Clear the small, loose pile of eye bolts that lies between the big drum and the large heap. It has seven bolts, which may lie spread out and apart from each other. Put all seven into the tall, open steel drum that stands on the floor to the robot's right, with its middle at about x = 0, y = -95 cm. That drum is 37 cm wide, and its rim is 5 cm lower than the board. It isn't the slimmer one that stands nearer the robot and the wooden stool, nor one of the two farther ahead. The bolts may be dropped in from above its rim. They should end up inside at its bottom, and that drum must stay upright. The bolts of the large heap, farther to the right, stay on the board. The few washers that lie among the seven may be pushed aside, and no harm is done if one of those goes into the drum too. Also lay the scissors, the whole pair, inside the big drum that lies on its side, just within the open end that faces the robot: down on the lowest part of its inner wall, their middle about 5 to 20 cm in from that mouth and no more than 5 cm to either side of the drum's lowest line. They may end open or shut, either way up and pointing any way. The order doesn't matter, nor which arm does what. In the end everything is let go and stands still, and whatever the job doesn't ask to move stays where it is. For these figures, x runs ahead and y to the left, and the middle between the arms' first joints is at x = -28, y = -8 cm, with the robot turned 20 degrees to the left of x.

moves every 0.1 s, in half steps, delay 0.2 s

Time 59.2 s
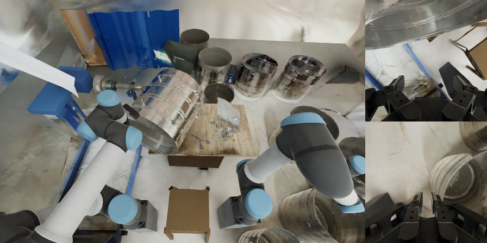C554 R690752323500600500594500465016 L429692362500600500576500436085

R310500653500508500500
R310500653499508498500
R310500653499508498500
R308500653499508498500
R307500652500508500500
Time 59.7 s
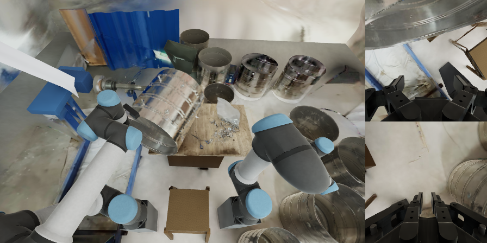C554 R662752346499600500592500461016 L429692362500600500576500436085

R307500652500508500500
R309498651500508500500
R309498651500508500500
R309498651500508500500
R307500652502508499500
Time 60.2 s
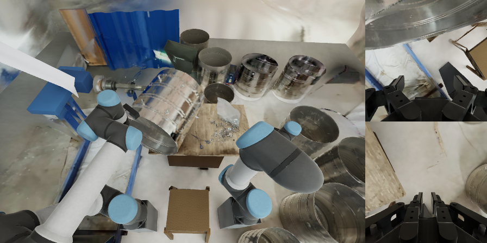C554 R634752369500600500590500457016 L429692362500600500576500436085

R307500652502508499500
R308500653500508500500
R308500653500508500500
R308500653500508500500
R308500653500508500500
